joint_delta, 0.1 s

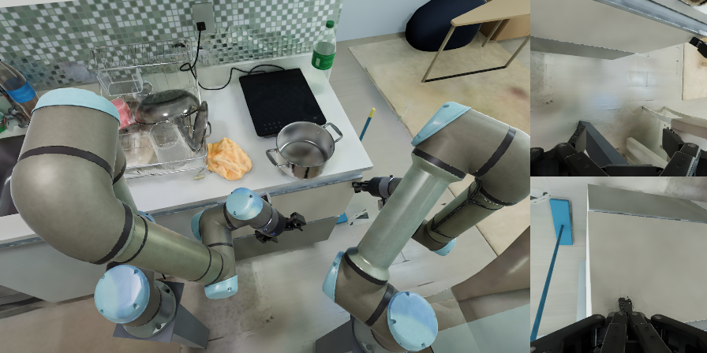R joints 57 -45 133 -192 -52 -51, 549 -330 -103, 49 42 -76, -46 87 18, 0. L joints 15 -82 146 -182 -88 -274, 249 -59 44, 16 -44 -88, 30 -83 47, 87. Camera -130 3 949, 55 3 -84, 8 -100 2

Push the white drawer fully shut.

R502505498493501503501 L500500500500500500499
